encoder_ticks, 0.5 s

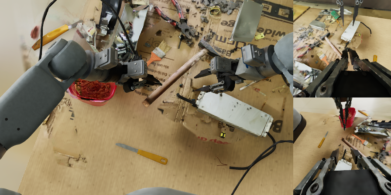R joints -20 60 -31 65 8 -1 -69, 450 -20 184, -17 65 -74, 97 24 -1, 39. L joints 53 -51 -2 -86 -5 12 55, 426 96 180, 20 -72 -66, -97 -26 0, 8. Camera 104 49 1192, 26 6 -96, 23 -97 0
1823,2736,1694,2785,2141,2042,1267,39,2655,1465,2029,1067,1997,2186,2679,8

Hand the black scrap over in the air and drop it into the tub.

1853,2677,1675,2841,2086,1957,1259,40,2666,1529,2004,1066,1988,2175,2711,0
